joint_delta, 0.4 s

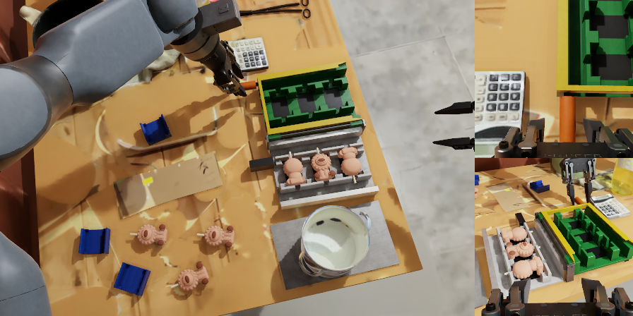R joints -121 -28 57 73 82 24 -68, 494 -298 130, 14 83 -53, 99 -16 0, 55. L joints 132 76 -68 -59 -80 20 49, 634 57 36, 7 -33 -94, -98 -19 -1, 42. Camera 158 -8 868, 35 8 -93, 3 -100 -7

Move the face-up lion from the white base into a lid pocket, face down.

R500500500500500500500499 L471489503484503505522501
